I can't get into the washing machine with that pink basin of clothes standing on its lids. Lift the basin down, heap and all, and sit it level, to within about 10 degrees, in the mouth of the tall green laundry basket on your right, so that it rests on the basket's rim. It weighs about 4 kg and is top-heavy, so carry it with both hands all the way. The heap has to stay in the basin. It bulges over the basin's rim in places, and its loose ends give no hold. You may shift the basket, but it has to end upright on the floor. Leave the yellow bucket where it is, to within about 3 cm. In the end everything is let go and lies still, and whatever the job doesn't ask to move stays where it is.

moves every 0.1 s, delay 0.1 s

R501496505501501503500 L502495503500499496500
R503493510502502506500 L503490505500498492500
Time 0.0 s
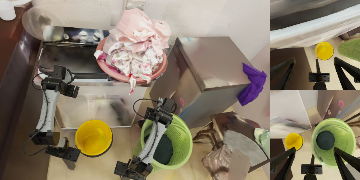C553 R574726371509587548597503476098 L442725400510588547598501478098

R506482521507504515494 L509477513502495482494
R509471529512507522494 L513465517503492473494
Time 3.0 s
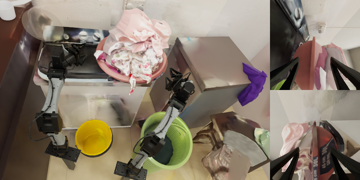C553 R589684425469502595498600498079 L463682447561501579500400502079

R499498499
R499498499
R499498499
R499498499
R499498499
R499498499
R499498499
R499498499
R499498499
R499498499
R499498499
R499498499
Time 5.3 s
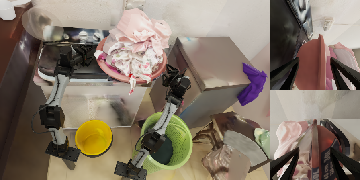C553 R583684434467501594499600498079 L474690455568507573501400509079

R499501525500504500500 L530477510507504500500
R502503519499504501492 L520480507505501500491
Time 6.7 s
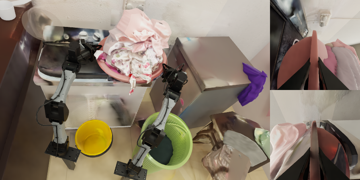C553 R582684441469503595498600497017 L484683460571501571499400502015

R503502504 L501502498
R503502504 L501502498
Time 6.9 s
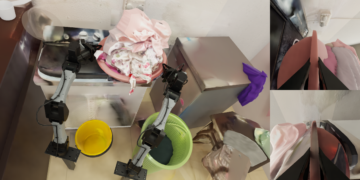C553 R582684441469503595498600497017 L484683460571501571500400502015

R503502504 L501501498
R502502504 L501501498
R503502504
R502490502504502499490 L501490497503501501490
R502479500508502498490 L501480496506501500490
R502463499513502496490 L502467495510501500490
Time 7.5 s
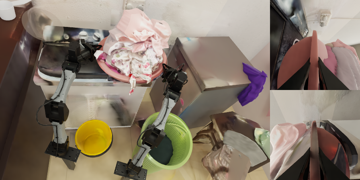C553 R582684441469503595498600497017 L484683460571502571500400502016

R502449497518502495490 L502456494514501498490
R504437493522501493490 L504446489518501497490
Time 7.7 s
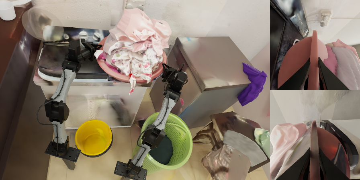C553 R582684442469503595496600496017 L484683460571503571501400503016

R505426486526502490490 L505436482522501497490
R508420477528503487490 L508429474524501496490
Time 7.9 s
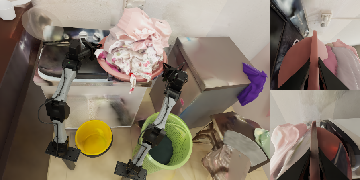C553 R582684443468502595494600496016 L484683461571504571501400504016

R507415468530503486490 L511422466527502495490
R509413463531503484490 L513420462528502495490
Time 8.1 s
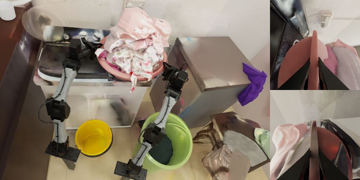C553 R583683444468502595492600496016 L484682462570504571501400505016

R510410459532503484490 L515418458529502494490
R509410459532503483490 L513418459529502494490
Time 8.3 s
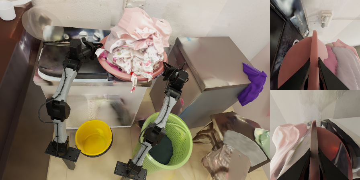C553 R583684444467501594492600496016 L485682461570504571502400505016

R506410459532504483490 L510419459529502494490
R502410461531504483490 L506419460529502494490
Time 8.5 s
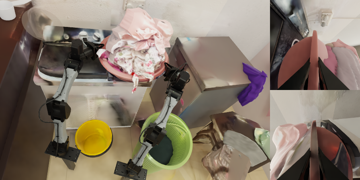C553 R585684444467501594491600496016 L487682461570504571502400504016

R499410462531504483490 L503419461529502494490
R498410462531504483490 L503419461529502494490
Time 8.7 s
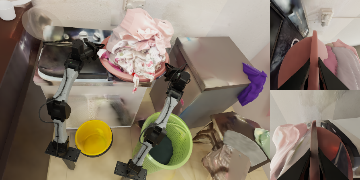C553 R586684443467501595491600496016 L488682461570504571502400504016

R499410462531504483490 L503419461529502494490
R498411463531503483490 L502420461528502494490
R496412464531503483490 L501420462528502494490
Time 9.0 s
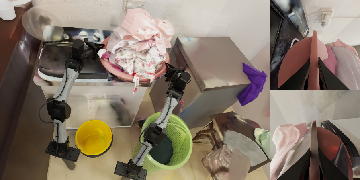C553 R587684443467501595491600496016 L489682461570505571502400505016

R492414467531503483490 L497421465528502494490
R488417470531503483490 L493422468529501494490
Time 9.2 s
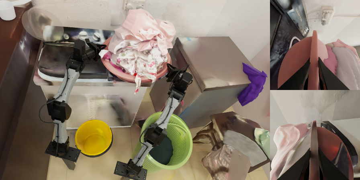C553 R589683441468501595490599496016 L491682459570505571502400506016

R485419473530503482490 L490423470530502495490
R486420474530503483490 L490424471530502495490
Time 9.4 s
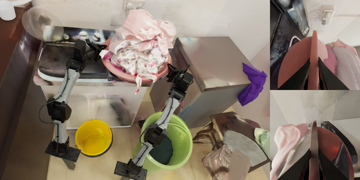C553 R589682441468501595490599496015 L491682459570506571502400507016

R486422475530503483490 L491425473530502495490
R487426477530502483490 L495427476532502495490
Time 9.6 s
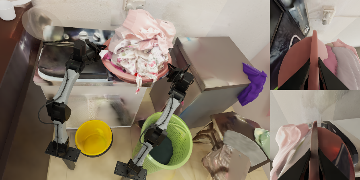C553 R589681440469501595490599496015 L491681457570507571501400510016

R488432481529501483490 L496427480534502496490
R489437485529500482490 L497428483535502497490
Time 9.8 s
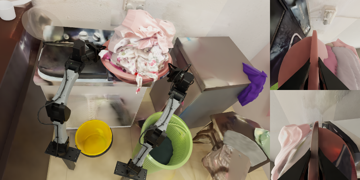C553 R589678438470501595490599496015 L490681455571508570500401512016

R490440488529500482490 L497430485535501497490
R490442489529500483490 L498432486535501497490
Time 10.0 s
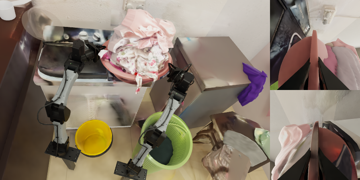C553 R588677437471500596490599496015 L490680455571508570499401512016

R491444490528500483490 L498433488534501497490
R492445491528500483490 L499435489534500497490
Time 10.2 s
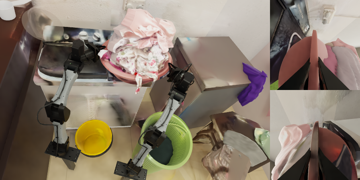C553 R588676437471500596490599497015 L490679454571507570499401511016

R493447493528500483490 L499436490533500497490
R493448493528500483490 L500438490533500497490
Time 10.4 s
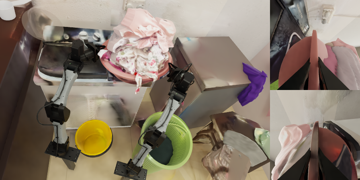C553 R588676436471500596491600497015 L489679454571507570499401511016

R494450493527500483490 L498438490532500497490
R495449493527500483490 L498439491532500497490
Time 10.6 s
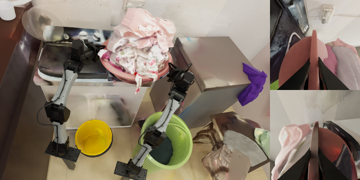C553 R588676436471500596491600497015 L489679454571507570499401510016

R496449493527500483490 L498439491532500497490
R496449493527500483490 L499441491531500496490
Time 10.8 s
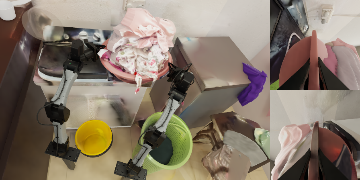C553 R587675436471500596491600498015 L489678454571506570500400509016

R496451493527500483490 L499443492530500496490
R496454494526500484490 L499446493529499496490
